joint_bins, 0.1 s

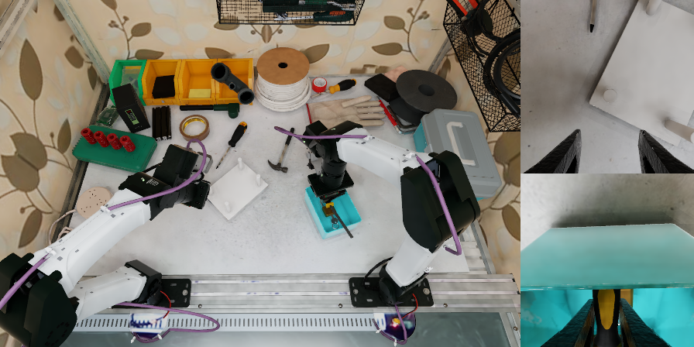R joints 30 101 69 -65 -2 12, 239 -161 55, -13 -2 -99, 29 -96 -2, 17. L joints -28 66 43 -38 -3 -6, 249 181 105, 45 -17 -87, -36 -93 0, 39. Camera -114 -4 840, 49 3 -87, 0 -100 -4

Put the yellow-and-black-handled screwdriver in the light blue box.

128 128 128 128 128 128 6 128 128 128 128 128 128 110
